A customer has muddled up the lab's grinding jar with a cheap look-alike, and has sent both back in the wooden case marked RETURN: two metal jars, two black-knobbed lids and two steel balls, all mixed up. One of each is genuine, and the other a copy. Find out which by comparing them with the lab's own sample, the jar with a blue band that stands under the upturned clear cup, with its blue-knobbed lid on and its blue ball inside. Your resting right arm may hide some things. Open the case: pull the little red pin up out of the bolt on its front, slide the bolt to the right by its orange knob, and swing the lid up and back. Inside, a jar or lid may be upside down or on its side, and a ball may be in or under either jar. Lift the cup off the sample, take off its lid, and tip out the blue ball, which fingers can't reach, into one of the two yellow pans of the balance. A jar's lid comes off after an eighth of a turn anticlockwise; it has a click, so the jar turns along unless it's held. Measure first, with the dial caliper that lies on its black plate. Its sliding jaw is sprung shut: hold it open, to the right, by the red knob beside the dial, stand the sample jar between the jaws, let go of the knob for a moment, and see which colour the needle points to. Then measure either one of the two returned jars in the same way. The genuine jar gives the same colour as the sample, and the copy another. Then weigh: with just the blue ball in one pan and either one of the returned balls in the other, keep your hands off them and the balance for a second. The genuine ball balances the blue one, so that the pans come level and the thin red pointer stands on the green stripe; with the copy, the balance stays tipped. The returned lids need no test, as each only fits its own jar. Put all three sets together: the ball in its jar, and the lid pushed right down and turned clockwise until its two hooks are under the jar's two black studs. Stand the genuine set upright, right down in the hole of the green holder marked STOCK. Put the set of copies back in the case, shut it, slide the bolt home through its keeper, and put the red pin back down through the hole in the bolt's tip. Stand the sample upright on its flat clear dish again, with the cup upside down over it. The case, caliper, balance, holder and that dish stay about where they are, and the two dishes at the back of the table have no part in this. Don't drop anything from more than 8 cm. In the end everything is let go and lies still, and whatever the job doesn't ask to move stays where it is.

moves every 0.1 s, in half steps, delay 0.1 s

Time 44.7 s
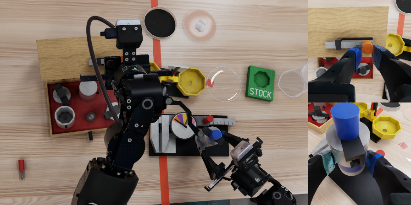C574 R568696269440538571576500565040e616645191 L518673305493584554599500512014e506651229

L480506549492494498500
L481508557490494498500e491460558
L480514551488494497500e489460554
L482514537490494498500
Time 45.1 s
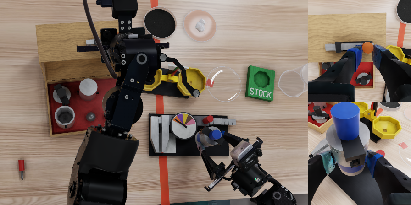C574 R568696269440538571576500565040e616645191 L516674316494588548599500512014e507645240

L485504523498494500517
L488502507500494500517
L490500504502494500511
L490498504
